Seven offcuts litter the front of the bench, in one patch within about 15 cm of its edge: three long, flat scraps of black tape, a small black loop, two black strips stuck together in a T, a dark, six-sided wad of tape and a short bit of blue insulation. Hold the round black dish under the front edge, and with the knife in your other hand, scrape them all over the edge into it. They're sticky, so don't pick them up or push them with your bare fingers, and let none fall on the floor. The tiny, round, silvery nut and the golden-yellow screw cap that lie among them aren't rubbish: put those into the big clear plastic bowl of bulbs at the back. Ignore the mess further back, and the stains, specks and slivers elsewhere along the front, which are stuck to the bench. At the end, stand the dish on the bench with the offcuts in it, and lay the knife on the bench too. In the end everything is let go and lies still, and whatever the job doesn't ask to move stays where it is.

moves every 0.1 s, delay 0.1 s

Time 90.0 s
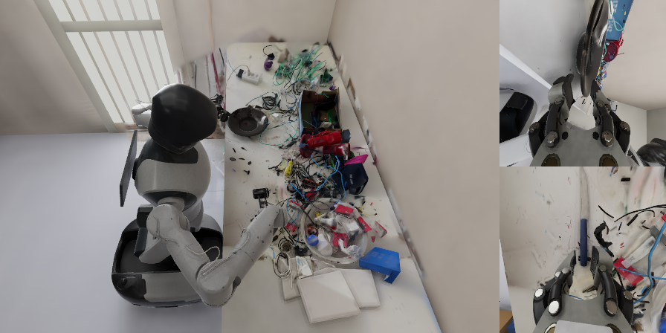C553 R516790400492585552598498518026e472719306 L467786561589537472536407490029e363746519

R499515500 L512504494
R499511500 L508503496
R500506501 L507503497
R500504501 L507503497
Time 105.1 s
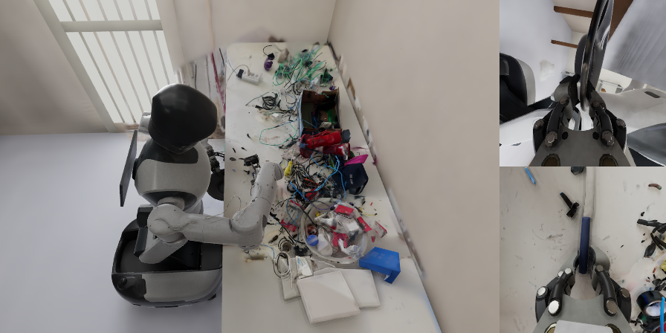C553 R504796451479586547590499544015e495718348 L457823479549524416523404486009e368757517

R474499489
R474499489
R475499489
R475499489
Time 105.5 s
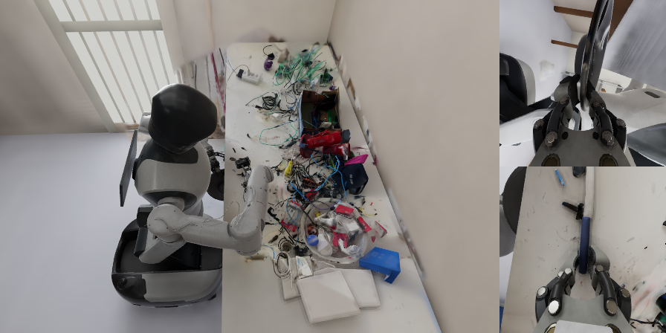C553 R494796447478586547590499544015e494717343 L457823479549524416523404486009e368757517

R475499490
R475500490
R475499490
R474499489
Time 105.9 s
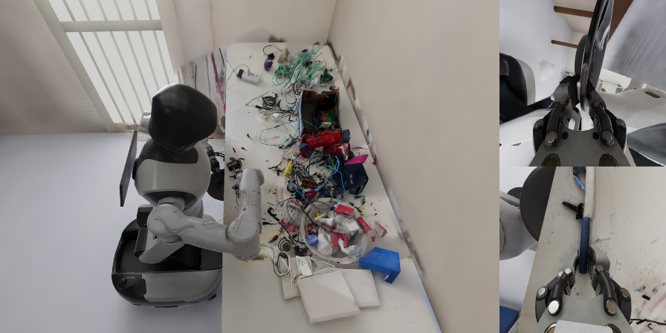C553 R485796444478586547590499544015e493716340 L457823479549524416523404486009e368757517

R474499489
R475499489499499499490
R475499490
R475499490e498504492
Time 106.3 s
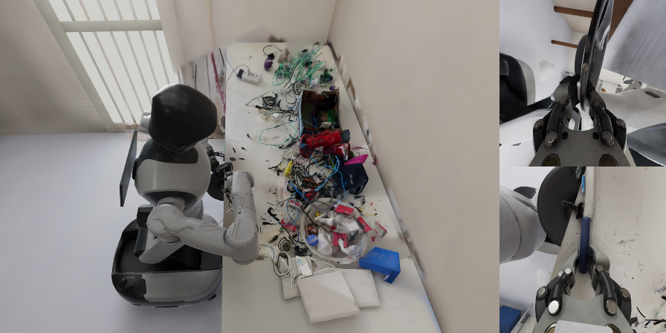C553 R475796440479586546590499544015e491716336 L457823479549524416523404486009e368757517

R485492494503499501490e496506486
R493484499507500504490
R511482507508501504490
R522484512508500503490
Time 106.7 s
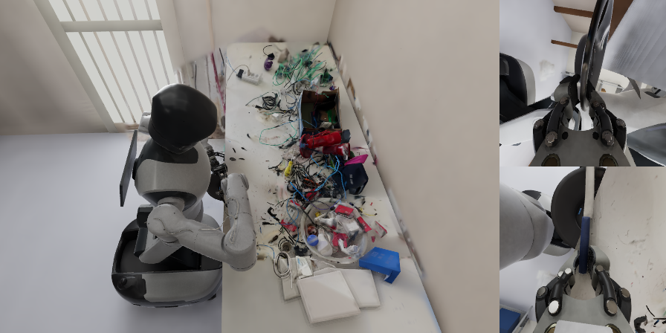C553 R472793439476583551589499545015e490717332 L457823479549524416523404486009e368757517

R528490518506501502490
R527494521503501501490
R524497524 L499501513499499500492
R523497525502500501490 L497501525499497500492
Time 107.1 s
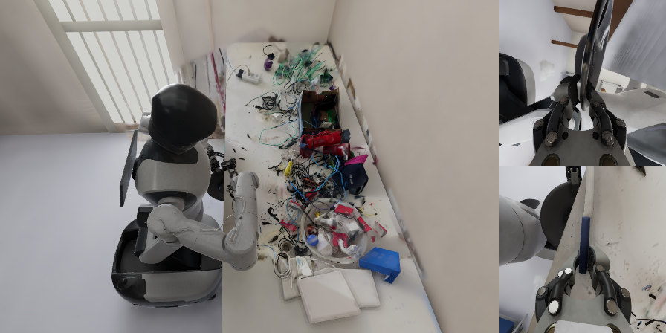C553 R483790446475580555590498544015e491718335 L456823481549523416523404487009e368757517

R522497525 L497503533501496500492
R523497525502500501490 L496503532501496500492
R523497525 L496502532500496500492
R523497525503500501490 L496502532500496501492e505491515
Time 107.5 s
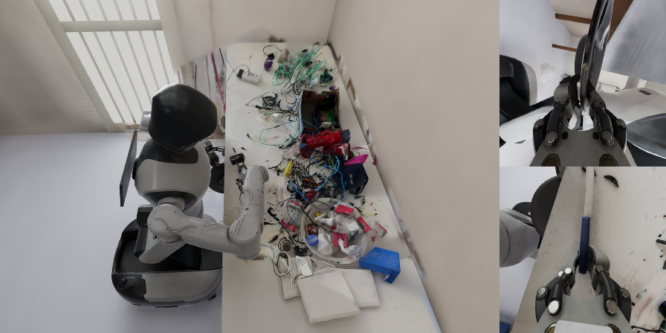C553 R492790455474579555590498544015e494719344 L455824493553523419523403488009e369756520

R520497523 L498502520e505490515
R517497520 L498502507
R514497517 L498501500
R507497511
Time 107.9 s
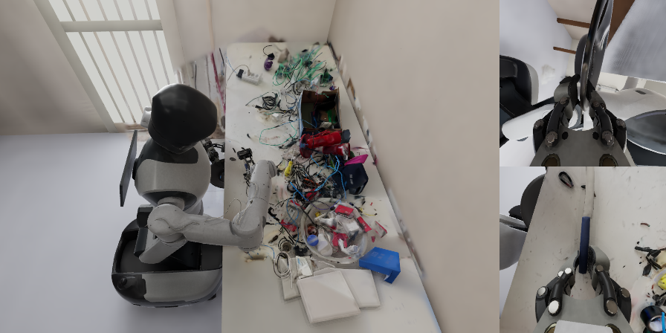C553 R500790462474578557590498544015e496721351 L455824498555524420524404488009e370753524

R506497509 Le503494507
R506497509 Le503493508
R507497509502500501490
R505497508
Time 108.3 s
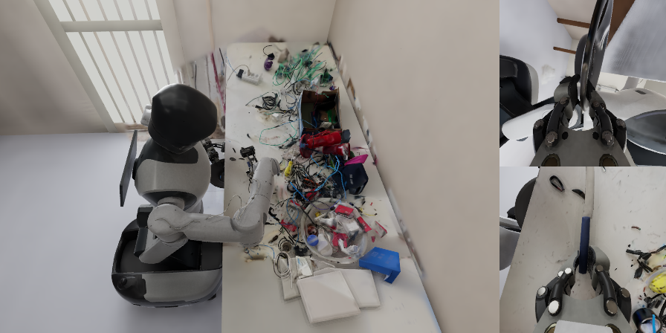C553 R502790465474578557590498544015e496721354 L455824498555524420524404488009e371752525

R504497507
R503497506
R503497506
R503497506 Le503495506
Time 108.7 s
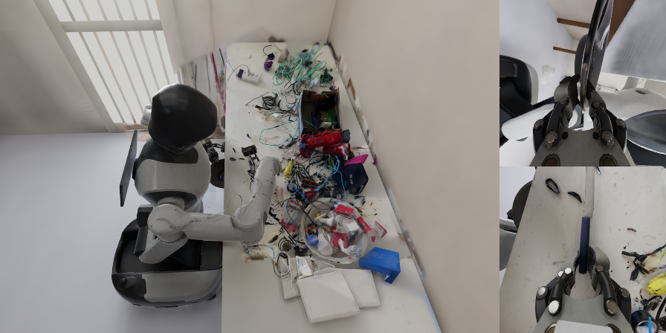C553 R504790466474578557590498544015e497722356 L455824498555524420524404488009e371752525

R503496506 Le503495506
R502496505
R500497503
R499497502
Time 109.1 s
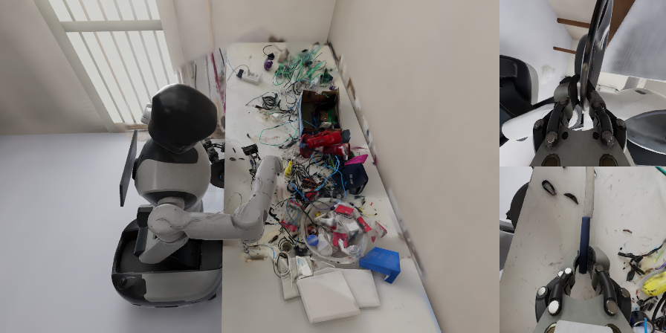C553 R505790467474578557590498544015e497722357 L455824498555524420524404488009e371751526

R499497502
R499497502
R499497502
R499498501
hold
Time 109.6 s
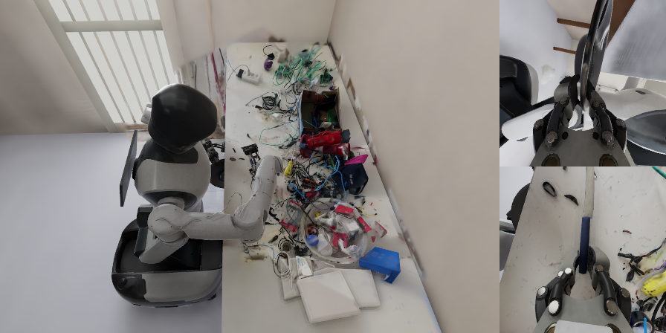C553 R505789468473577558590498544015e497722358 L455824498555524420524404488009e371751526

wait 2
R502508500493500497490
R504517500485500493490
R500517500487500493490
R496513500492500495490
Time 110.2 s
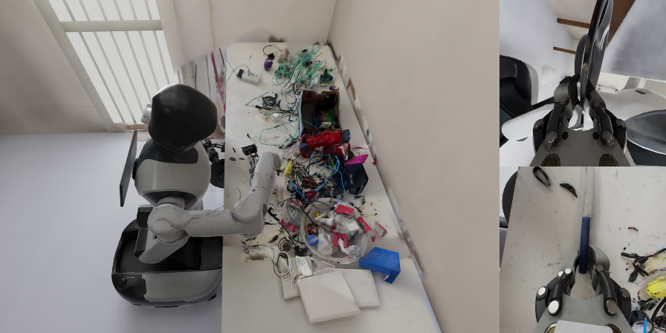C553 R505794468478585547590499544015e496721362 L455824498555524420524404488009e371751527

R487508493496500497490
R477502491
R473499488
R474499488
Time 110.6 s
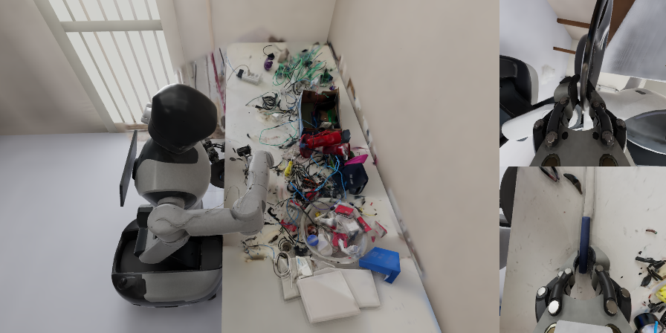C553 R495797465479587545590499544015e496719361 L455824498555524420524404488009e371751527

R474500488
R474500488
R473499488
R473499488
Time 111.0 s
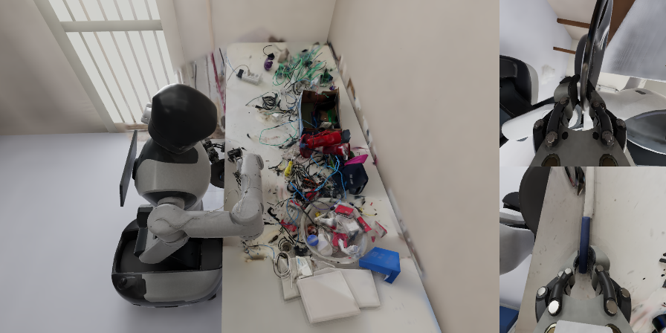C553 R485797461479587545590499544015e496717358 L455824498555524420524404488009e371751527

R474500488
R474499488
R474499488
R474499488
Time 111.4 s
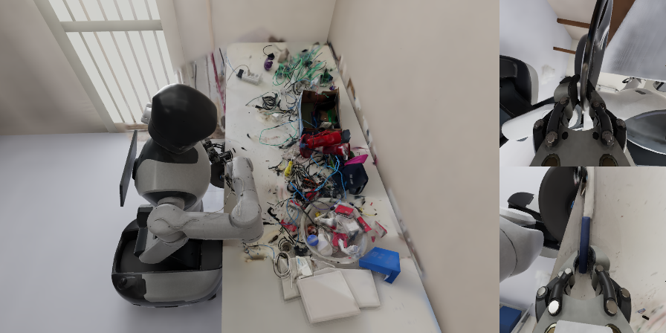C553 R474797457479587545590499544015e496716354 L455824498555524420524404488009e371751527

R485492493502500501490
R496484497506500502490e499504482
R515482506509500503490e499508482
R523486512509500504490
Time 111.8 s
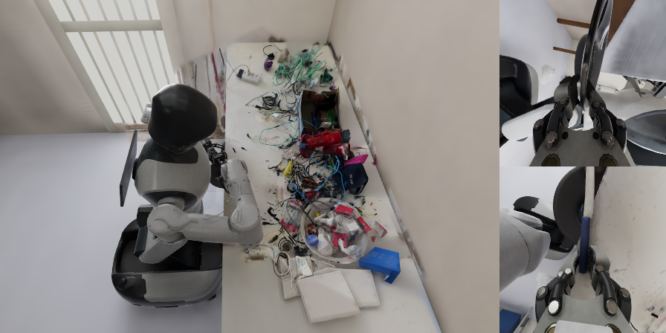C553 R471792456475583550589499546015e495717351 L455824498555524420524404488009e371751527

R530493519506502502490
R527497523503501501490
R524499526 L500500511
R524500527 L499500523
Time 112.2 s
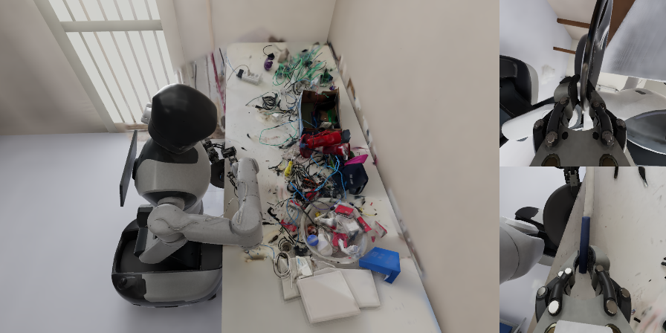C553 R482789465474579555590498545015e496720353 L454824499555523420524404489009e372751527

R523500527501501500490 L500501529
R523500527 L500501529
R522500527501500501490 L500500529e513496515
R523500527 L500500529e515495516
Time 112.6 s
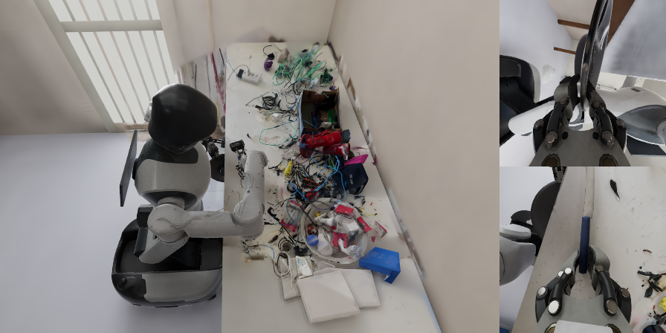C553 R493789476474578556590498544015e496722364 L454824513556523420524404489009e376751531

R521501525501500500490 L499501516
R517500521 L499501504
R514500517501500500490
R508500510
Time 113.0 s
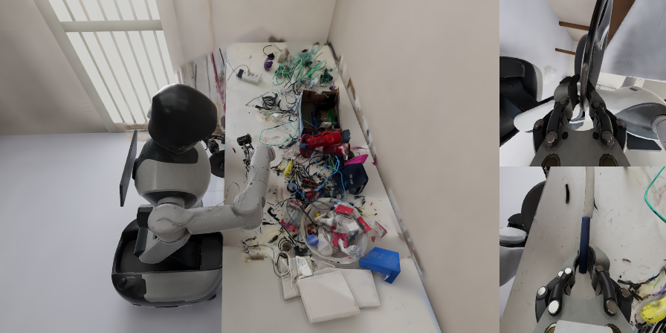C553 R499789483473577557590498545015e496724371 L454824515555524420524404488009e378749534

R506501509 Le504495506
R507501509 Le505494507
R507500509
R506500507
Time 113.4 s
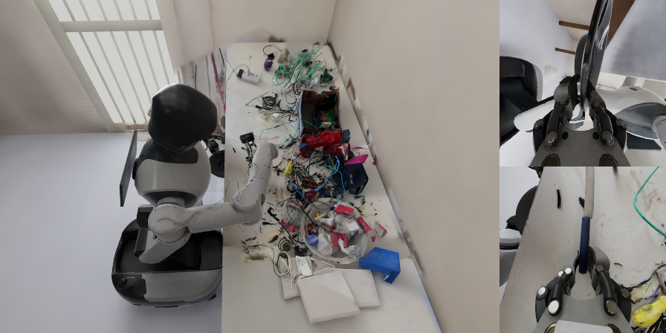C553 R502789487473577558590498544015e495725375 L454824515555524420524404488009e379748535

R504500505
R504501504500500500490e499506504
R503501504e499507503
R503501504
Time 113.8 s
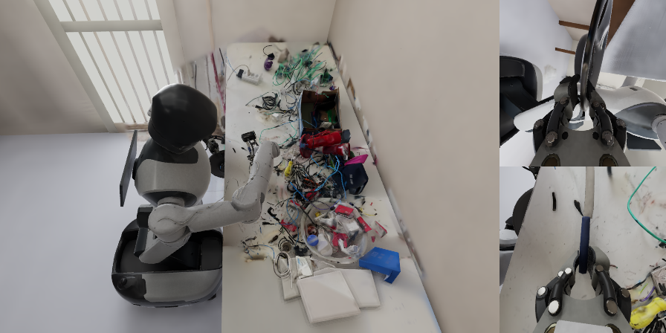C553 R503789489473577558590498544015e495726377 L454824515555524420524404488009e379748535

R503500504
R503500503
R502500502
hold
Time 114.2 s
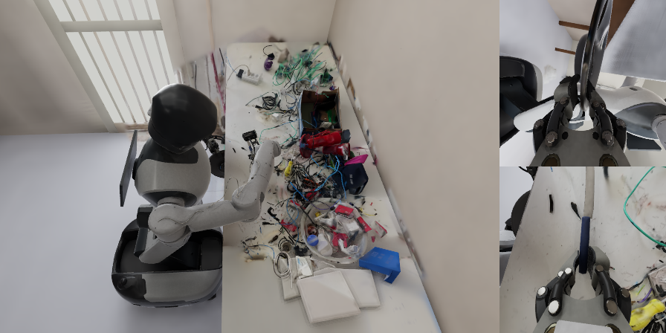C553 R504789490473577558590498544015e494727379 L454824515555524420524404488009e379748535

hold
hold
R505508498493500497490
R510515496486500494490
R507516497486500493490
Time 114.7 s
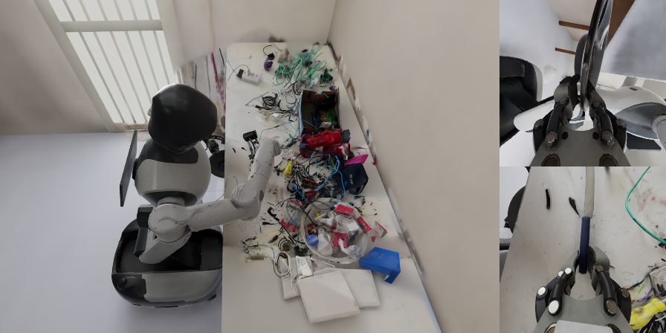C553 R506793488475583550590500544015e493726382 L454824515555524420524404488009e379748535

R504513499490500494490
R493508496494500496490
R483503492498500498490
R476501489e507500482
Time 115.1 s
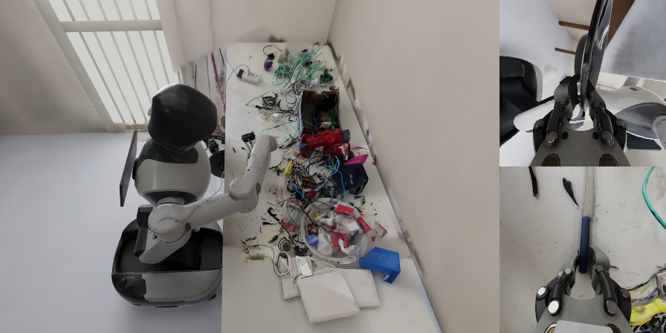C553 R502797487479588543590500544015e492725386 L454824515555524420524404488009e379748535

R477500488e507501482
R474499490
R473500489
R474500489
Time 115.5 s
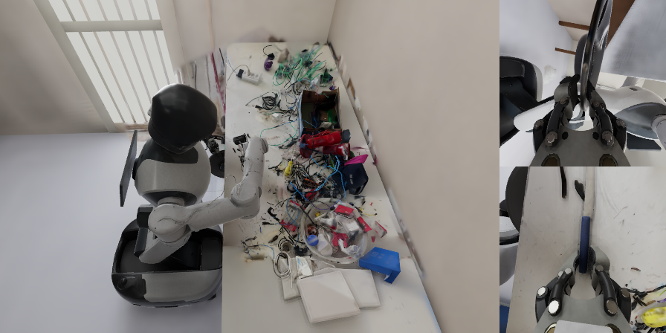C553 R492797484480588543590499544015e494725380 L454824515555524420524404488009e379748535

R475499489
R475499489
R475500488
R475499489
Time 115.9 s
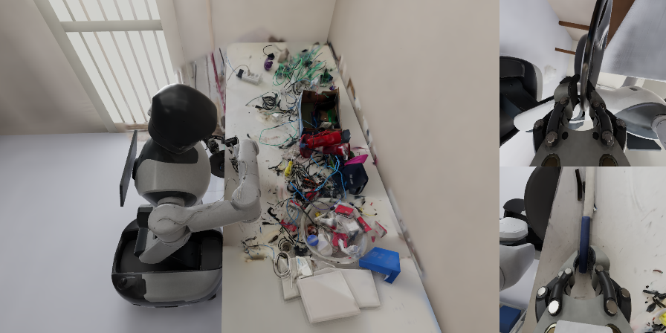C553 R481797480480588543590499544015e495724376 L454824515555524420524404488009e379748535

R475499489
R474499489e501502494
R475499489e501502495
R484492494503500501490
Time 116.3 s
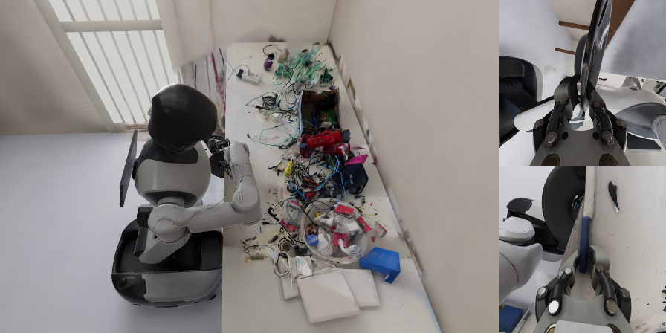C553 R470796475480588543589499545015e496724372 L454824515555524420524404488009e379748535

R494485498506500502490
R517479501510501504490
R532476502512501505490
R538484492507502503490
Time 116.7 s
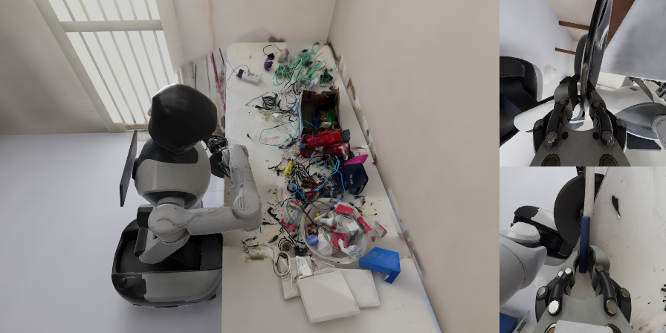C553 R474789476475581553589498545015e496724366 L454824515555524420524404488009e379748535

R534492483503502501490
R531496479
R531496478
R531496478
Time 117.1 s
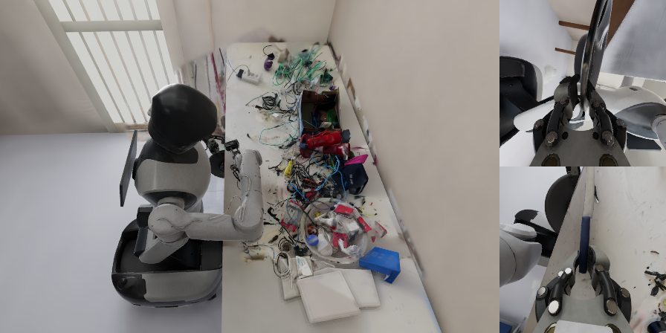C553 R485787468473579555589499545015e497725356 L454824515555524420524404488009e379748535

R532496478
R532496478
R532496477
R529497479
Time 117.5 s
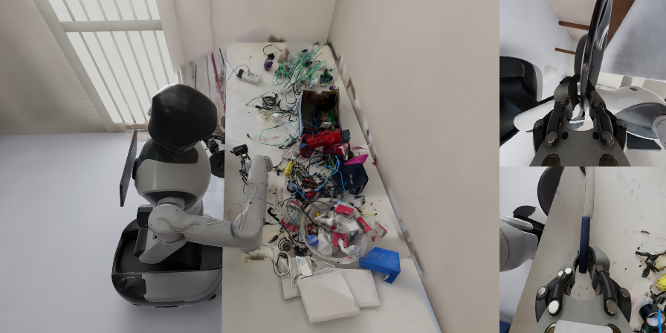C553 R496785460473579555589499545015e496725348 L454824515555524420524404488009e379748535

R526497482501501499490
R521497485
R513498491
R510499493
